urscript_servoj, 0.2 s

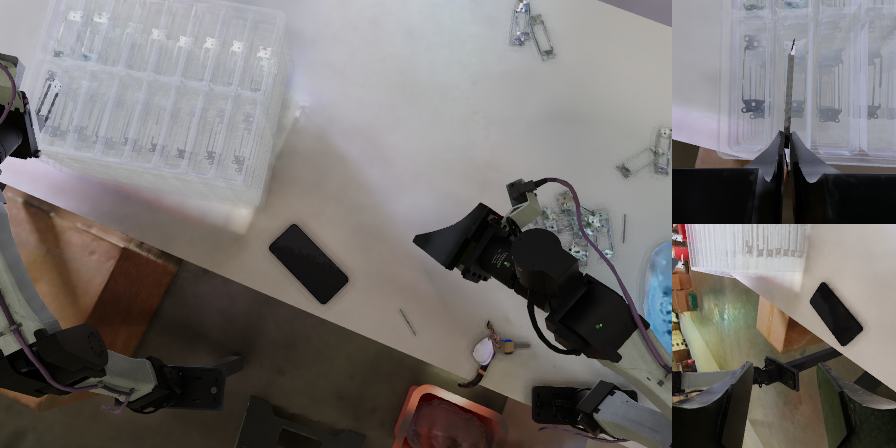R joints 48 82 81 -30 -2 70, 260 -56 311, 55 65 -52, -6 -59 -81, 54. L joints 29 103 111 -52 24 29, 433 577 291, 77 -4 -64, -13 -99 -10, 4. Camera 131 84 1143, 18 1 -98, 4 -100 0
servoj([0.8314, 1.4277, 1.4129, -0.5283, -0.0335, 1.2141]) # right
rq_move(97) # right
servoj([0.5017, 1.8038, 1.9382, -0.9037, 0.4142, 0.5041]) # left
rq_move(243) # left

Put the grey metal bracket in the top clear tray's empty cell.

rq_move(96) # right
servoj([0.5090, 1.8155, 1.9378, -0.9163, 0.4689, 0.5079]) # left
rq_move(255) # left
